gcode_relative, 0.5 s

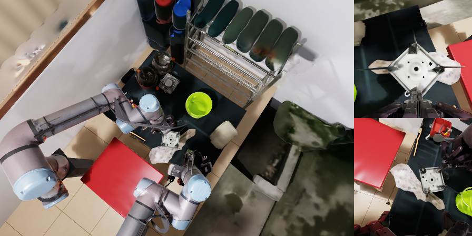R 541 -183 258, 9 31 -95, 86 46 23, 88. L 591 10 143, -3 -25 -97, -99 13 0, 3. Camera 508 -178 1299, 15 16 -98, 72 -69 0

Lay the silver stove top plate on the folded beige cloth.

T1 G91 G1 X21.1 Y33.3 Z-47.3 A2.4 B10.1 C-11.3 S87.6
T2 G91 G1 X0.0 Y0.0 Z0.0 A0.0 B0.0 C0.0 S0.2
